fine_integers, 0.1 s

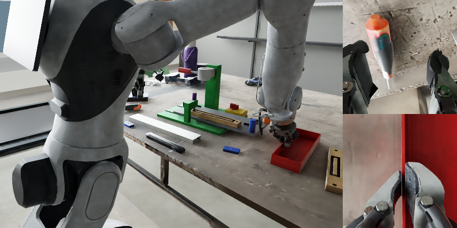R 472 -399 32, 57 7 -82, 12 -99 0, 3. L 335 273 81, -6 1 -100, -43 -90 2, 54. Camera -370 -711 445, 64 68 -36, 73 -68 0
47173,-39945,3207,-29507,-1798,-9406,301,33524,27341,8117,30548,-6927,-941,5429

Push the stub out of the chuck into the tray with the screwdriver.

47192,-39947,3183,-29507,-1792,-9432,0,33274,30151,5732,31035,-6684,-2854,5554
